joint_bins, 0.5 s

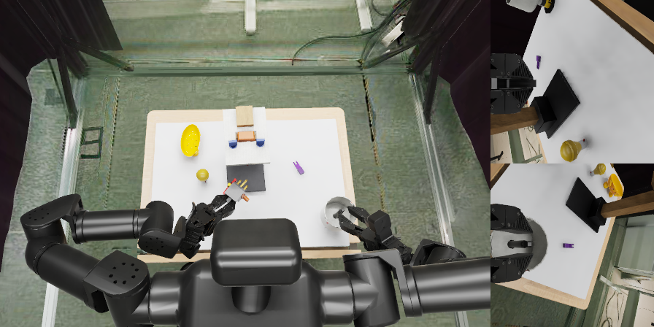R joints 1 -112 80 -136 -52 -32 -21, 238 -317 175, 62 35 -70, 49 -87 0, 32. L joints -56 63 -93 -147 -94 -27 -57, 288 54 178, 53 -46 -71, 65 76 0, 12. Camera 3 16 1334, 34 -1 -94, -2 -100 1

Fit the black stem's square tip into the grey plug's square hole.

127 139 124 134 127 135 127 76 128 128 128 128 128 128 128 0
